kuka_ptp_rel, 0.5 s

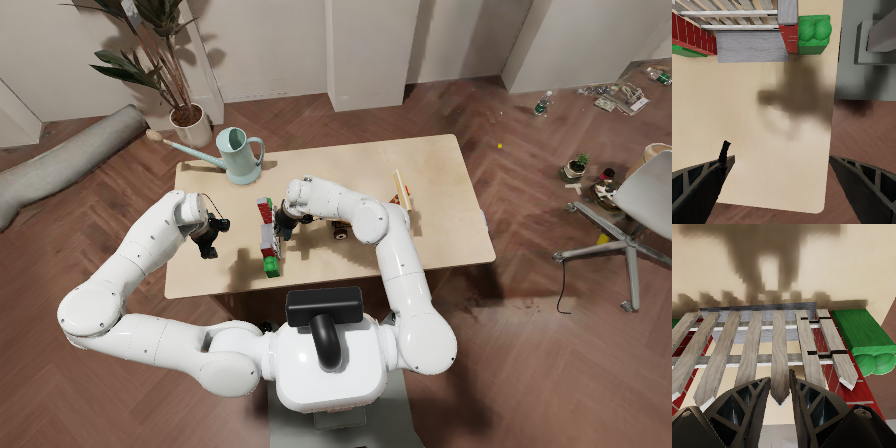R joints 9 -99 -50 -54 -88 -15 -41, 465 174 127, -2 50 -87, -100 -3 1, 14. L joints -58 -24 67 -106 -27 28 -66, 387 345 230, 9 -1 -100, -99 -10 -9, 75. Camera -138 -21 1304, 46 -1 -89, -6 -100 -2

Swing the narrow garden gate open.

R: PTP_REL {A1 3.63, A2 7.50, A3 4.57, A4 -17.61, A5 12.97, A6 -7.29, A7 24.04}
R: GRIP(0.0)
L: GRIP(75.6)
